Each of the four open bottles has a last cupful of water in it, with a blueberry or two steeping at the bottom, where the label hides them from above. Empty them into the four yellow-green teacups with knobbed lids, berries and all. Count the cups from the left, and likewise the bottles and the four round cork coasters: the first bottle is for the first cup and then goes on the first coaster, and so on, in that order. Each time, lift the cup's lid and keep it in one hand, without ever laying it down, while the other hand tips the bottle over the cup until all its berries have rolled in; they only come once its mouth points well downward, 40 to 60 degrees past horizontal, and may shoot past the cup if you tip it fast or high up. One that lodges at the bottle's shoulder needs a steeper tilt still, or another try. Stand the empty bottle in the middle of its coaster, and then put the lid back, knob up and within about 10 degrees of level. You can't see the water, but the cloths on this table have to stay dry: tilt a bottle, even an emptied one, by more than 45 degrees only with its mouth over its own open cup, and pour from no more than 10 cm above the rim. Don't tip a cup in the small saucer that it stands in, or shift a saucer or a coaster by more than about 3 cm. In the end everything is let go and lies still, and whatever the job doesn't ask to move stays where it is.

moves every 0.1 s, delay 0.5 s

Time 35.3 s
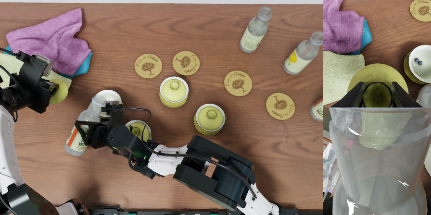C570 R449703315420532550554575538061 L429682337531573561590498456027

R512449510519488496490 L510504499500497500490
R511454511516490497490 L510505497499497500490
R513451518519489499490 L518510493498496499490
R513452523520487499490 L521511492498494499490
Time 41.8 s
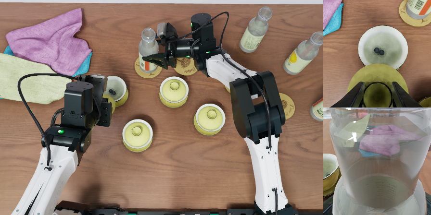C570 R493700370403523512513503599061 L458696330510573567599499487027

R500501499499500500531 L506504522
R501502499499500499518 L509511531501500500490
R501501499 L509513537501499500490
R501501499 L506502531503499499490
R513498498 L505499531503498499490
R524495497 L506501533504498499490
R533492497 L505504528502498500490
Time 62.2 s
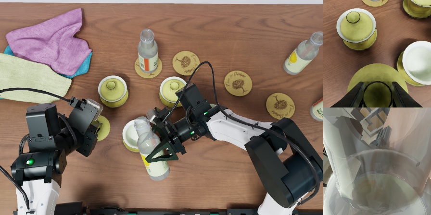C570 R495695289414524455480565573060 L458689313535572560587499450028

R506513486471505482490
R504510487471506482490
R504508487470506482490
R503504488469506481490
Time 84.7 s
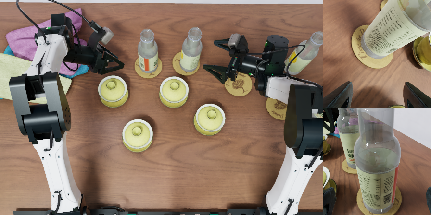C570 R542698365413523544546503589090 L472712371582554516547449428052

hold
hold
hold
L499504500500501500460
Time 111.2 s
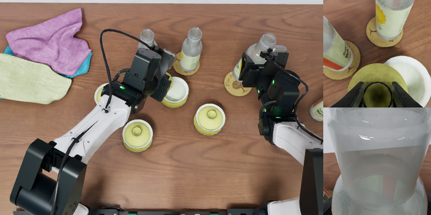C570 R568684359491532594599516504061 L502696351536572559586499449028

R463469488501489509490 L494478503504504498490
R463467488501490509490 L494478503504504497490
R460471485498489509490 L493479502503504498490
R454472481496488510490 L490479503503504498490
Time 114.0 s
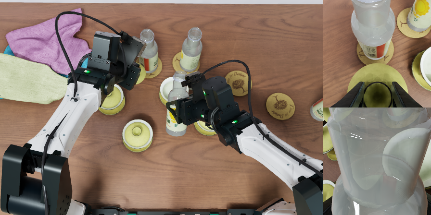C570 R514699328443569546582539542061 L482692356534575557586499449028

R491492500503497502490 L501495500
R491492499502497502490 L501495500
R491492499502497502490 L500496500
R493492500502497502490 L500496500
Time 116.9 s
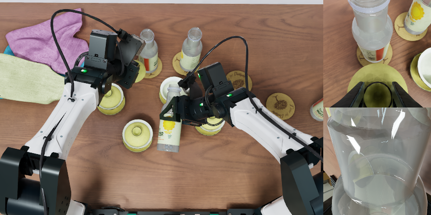C570 R508698317427568494569573497061 L482689357537573557584499446028

R501500496472512512490
R503503495471511511490
R505503495470509510490
R506502496469507510490
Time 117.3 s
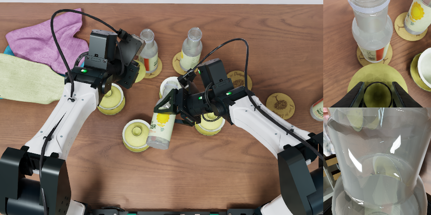C570 R504692320418557495556580480061 L482689357537573557584499446028

R508501497469506510490
R508501498469505510490
R508501499468504508490
R508501500466503507490
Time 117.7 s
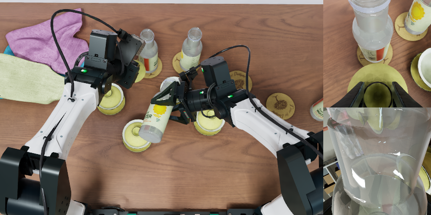C570 R502688323409542494540582460061 L482689357537573557585499447028

R507499503466502505490
R506495507468502505490
R504491511471502504490
R504490512471502503490
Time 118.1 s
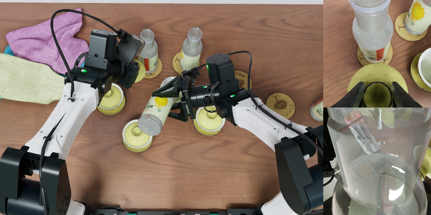C570 R503685325405531492530577444061 L482689357537573557585499447028

R504493511475502501490
R504496509477502500490
R504498509480502500490
R504500509482502500490
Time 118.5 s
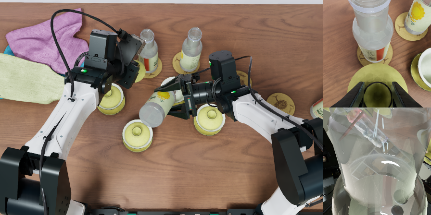C570 R503684328404522485525558423061 L482689357537573557585499447028

R504501509483502500490
R504502506486501500490
R505503504489501500490
R505503503492501500490
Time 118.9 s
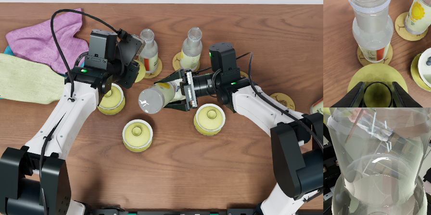C570 R503681331403519483524544414061 L482689357537573557585499447028

R505504503493501500490
R505504503494501499490
R505504503494501499490
R504503503496501500490
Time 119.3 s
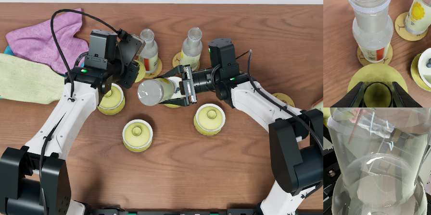C570 R503681332403517482524538410061 L482689357537573557585499447028

R502501502
hold
hold
hold
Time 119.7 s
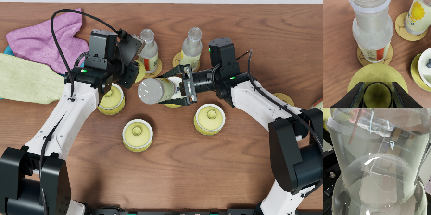C570 R504682333403517482523533409061 L482689357537573557585499447028

R501504494508500500490
R502507488517500500490
R503512482522499499490
R503512479525499497490
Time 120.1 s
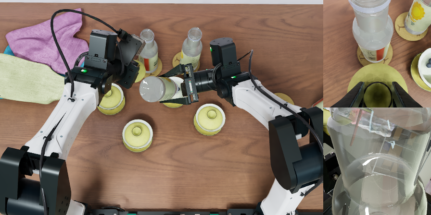C570 R504682333403516481523531408061 L482689357537573557585499447028

R501507481530499496490
R500507482533499496490
R498509482533498493490
R497513482531497491490
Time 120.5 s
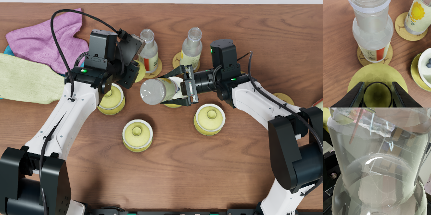C570 R505685331403517482523539411061 L482689357537573557585499447028

R497513484531496488490
R498515486531495486490
R500515487530493485490
R502514489530492484490
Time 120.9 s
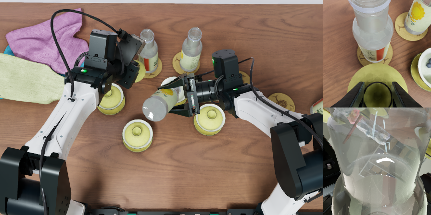C570 R505688326404525487527561426061 L482689357537573557585499447028

R505510492530489484490
R506505495531487485490
R507501499533485487490
R507499500534483489490
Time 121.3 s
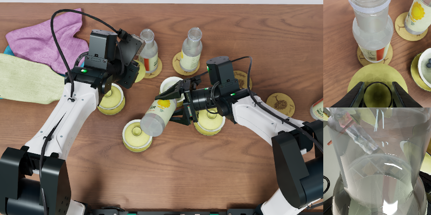C570 R505693321409541488539570441061 L482689357537573557585499447028

R508500500533483489490
R509500500533483489490
R509499501532485487490
R508498502532487486490
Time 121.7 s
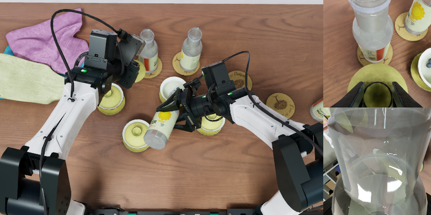C570 R507698318417555487554572456061 L482689357537573557585499447028

R507497502532489486490
R507498501530491485490
R507502500529493485490
R508506499528495485490
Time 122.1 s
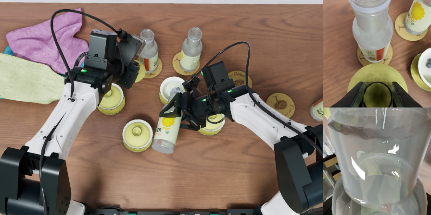C570 R510701317426567491568572486061 L482689357537573557585499447028

R509505502528496487490
R510503505528497488490
R509499510528497490490
R508496512528497491490
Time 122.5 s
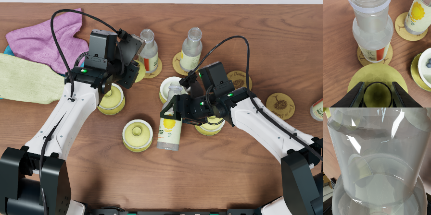C570 R510700319434575506575565512061 L482689357537573557585499447028

R506495515528497493490
R505495516528497495490
R509484510525499496490
R513473503522501496490
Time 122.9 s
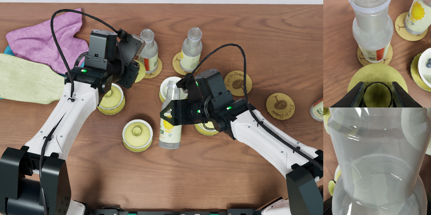C570 R510700322438575525578554531061 L482689357537573557585499447028

R512475500516501497490
R514469502516502499490 L503501499
R519470501515503499490 L506502497
R520470501515503500490 L506502497
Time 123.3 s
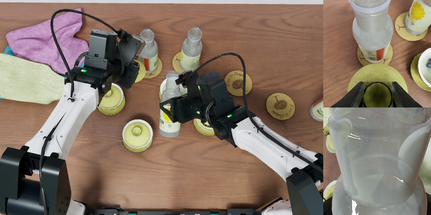C570 R510696328438566543578544545061 L482689357537573557585499447028

R524468506517504500490 L511504494
R528472511516504500490 L514506492
R528477510515503499490 L513507490
R529482512515501499490 L513509488
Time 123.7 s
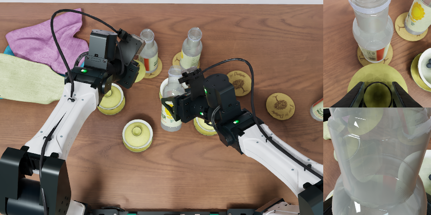C570 R512687328436559550577539551061 L482689357537573558585500447028

R531487514516500498490 L515509488497499500490
R529492512514500497490 L515509489
R529502511512499496490 L515509489
R531511512511498495490 L515511488498498500490
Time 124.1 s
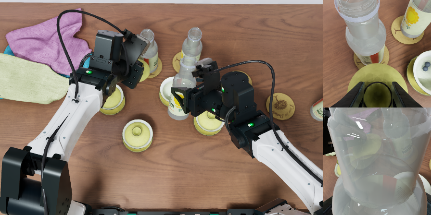C570 R519676334438547562578534552061 L487689356538572558584500445028

R534518513510498494490 L515511487498498500490
R533525510508498494490 L515511487498497500490
R531527508508497494490 L514509488498497500490
R531529507507497494490 L514509488498497501490
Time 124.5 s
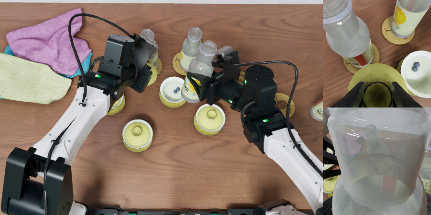C570 R529669341438534571579526556061 L492690354539572557583500444028

R521525502504497494490 L509508491498497501490
R520526500504498494490 L509508491498497501490
R523526502506498495490 L509510491498497500490
R531533505506499495490 L512511489
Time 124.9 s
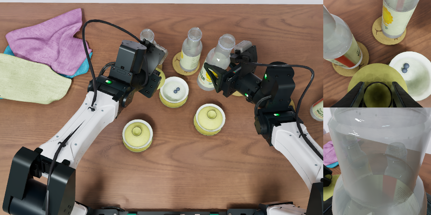C570 R542672349440526576580517558061 L498692351539572557583499444028

R521531500502499495490 L508511490498498501490
R517529498502498495490 L507511491498498501490
R515523498503498496490 L506511492498498501490
R519526499502499496490 L507511492497498501490
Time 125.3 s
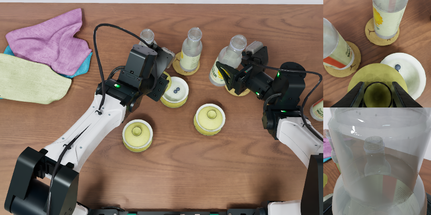C570 R551677353440522577580509559061 L503692349539572558583500445028

R516522499502499496490 L506512492497498501490
R510514499503499497490 L503512494497498501490
R507510499503499497490 L502512495497498502490
R507509500502499497490 L501513495497498502490
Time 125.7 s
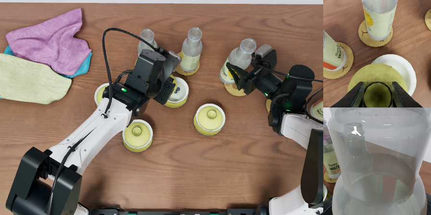C570 R560687355441520578580504560061 L507692347539571558583499445028

R507508501501499497490 L502513495498499502490
R507506502502500497490 L502513495498499502490
R507504502503500497490 L502514495497499502490
R507505502502500497490 L501515494496498502490
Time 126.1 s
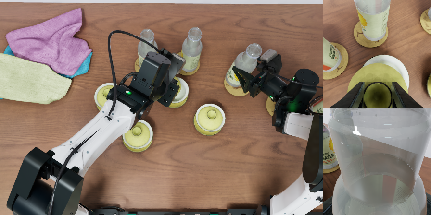C570 R564692355440520578580503561061 L509692346539571558584499445028

R507505503502500497490 L501515494497498502490
R505503503503500497490 L500515495497498502490
R503502502502500498490 L499515495497499502490
R501500501502500498490 L498515496496499502490
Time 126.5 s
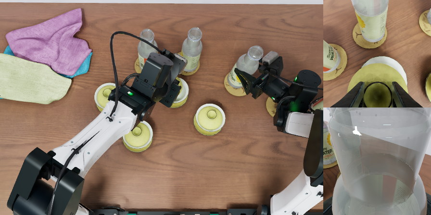C570 R566694356440521577579503561061 L510692346539571559584499445028

R501498501502500498490 L498515496496499502490
R502498501502501498490 L498514496497499502490
R502498502502501497490 L498514496497499502490
R502499502502501498490 L499512497497499502490
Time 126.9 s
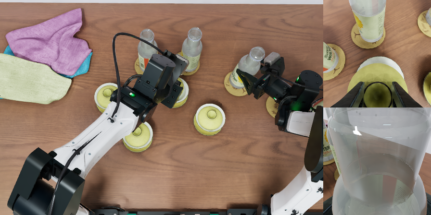C570 R567696356439521577579502562061 L510692345539571559584499445028

R502499501 L500507499
L500503500
hold
hold
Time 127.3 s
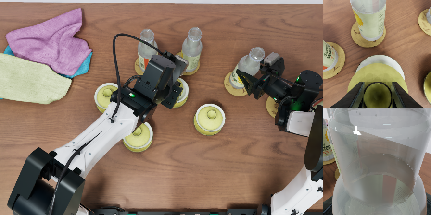C570 R567696356439521577578501562061 L510694345538572558584499446028

hold
R500504500499501500490
R499507500498501500490
R499508499
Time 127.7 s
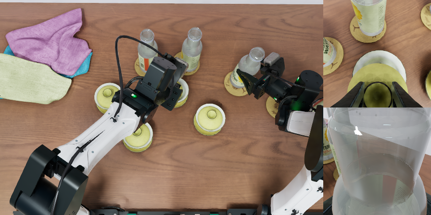C570 R567696356439520577578500562061 L510696344537573557585499447028

R498510499497500501490
R497513498496499501490
R497513498496499501490
R497511498496499501490
